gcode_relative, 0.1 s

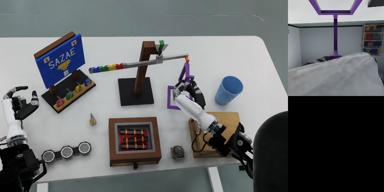R 497 -74 122, 95 -13 -29, 13 99 -1, 25, tips -45 122 184, -47 169 202, -49 123 148, -68 130 137, -88 137 128. L 484 424 86, 83 -50 26, 53 84 -8, 23, tips 36 114 189, 39 174 200, 43 125 148, 65 130 140, 85 134 133. Camera 21 201 850, 50 -15 -86, -7 -99 13

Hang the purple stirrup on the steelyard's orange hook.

T1 G91 G1 X-4.4 Y3.5 Z16.3 A-1.5 B-3.0 C1.8 S0.0
T2 G91 G1 X0.0 Y0.0 Z0.0 A0.0 B0.0 C0.0 S29.1
